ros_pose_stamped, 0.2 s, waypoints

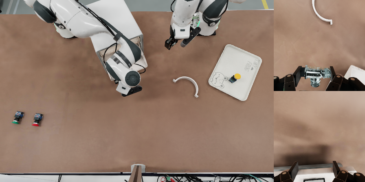R 434 -80 81, -41 -20 -89, 38 -92 3, 74. L 303 209 246, -4 -3 -100, 72 -69 -1, 61. Camera 867 25 1045, -33 -2 -94, 0 100 -3
right_pose: {position: {x: 0.4337, y: -0.0797, z: 0.0812}, orientation: {x: 0.954, y: 0.185, z: -0.227, w: 0.060}}
right_gripper: {position: 0.0740}
left_pose: {position: {x: 0.3030, y: 0.2086, z: 0.2463}, orientation: {x: 0.920, y: 0.391, z: -0.025, w: 0.003}}
left_gripper: {position: 0.0610}

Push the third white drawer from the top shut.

right_pose: {position: {x: 0.3844, y: -0.0972, z: 0.0833}, orientation: {x: 0.938, y: 0.188, z: -0.286, w: 0.056}}
right_gripper: {position: 0.0744}
left_pose: {position: {x: 0.3031, y: 0.2087, z: 0.2464}, orientation: {x: 0.920, y: 0.391, z: -0.025, w: 0.003}}
left_gripper: {position: 0.0204}
